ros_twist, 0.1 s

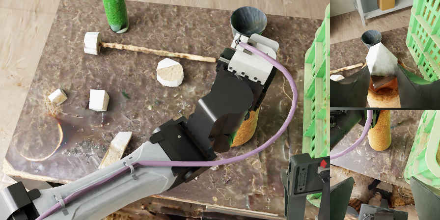R 153 -203 368, 85 15 -50, 18 -98 0, 87. L 374 -143 278, 90 -42 -11, -43 -90 -4, 38. Camera -3 -17 868, 44 4 -90, 2 -100 -3

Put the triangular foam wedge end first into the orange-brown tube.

right_twist: {linear: {x: 0.000, y: 0.000, z: 0.000}, angular: {x: 0.00, y: 0.00, z: 0.00}}
right_gripper: {position: 0.087}
left_twist: {linear: {x: -0.004, y: -0.001, z: 0.004}, angular: {x: 0.00, y: 0.00, z: 0.00}}
left_gripper: {position: 0.059}
